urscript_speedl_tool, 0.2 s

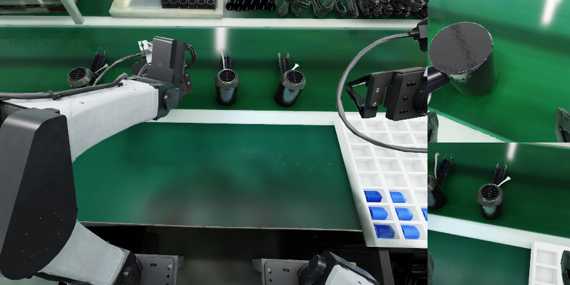R 283 289 259, -14 61 78, 98 0 18, 98. L -149 448 415, -28 61 74, 94 4 33, 90. Camera 571, -1 89 45, 100 1 0

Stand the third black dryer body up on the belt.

speedl(in_tool([0.000, 0.000, 0.000, 0.00, 0.00, 0.00]), a=5) # right
rq_move(0) # right
speedl(in_tool([-0.030, 0.106, 0.054, 0.61, 0.03, -0.40]), a=5) # left
rq_move(22) # left
